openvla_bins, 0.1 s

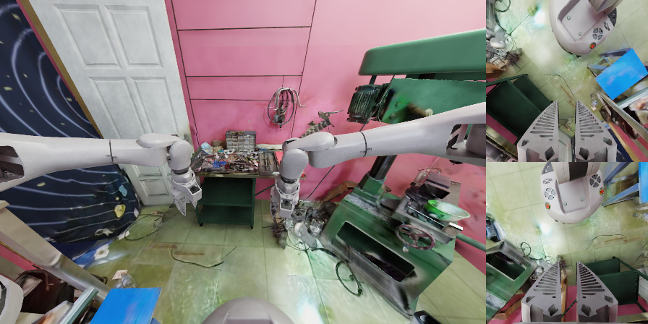R 161 239 604, 4 78 63, -97 -12 21, 39. L -254 221 638, -12 80 59, -65 39 -66, 42. Base. Camera 649, 0 -86 -50

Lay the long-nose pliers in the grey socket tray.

128 129 126 128 120 124 86 125 130 125 127 133 134 88 128 128 128
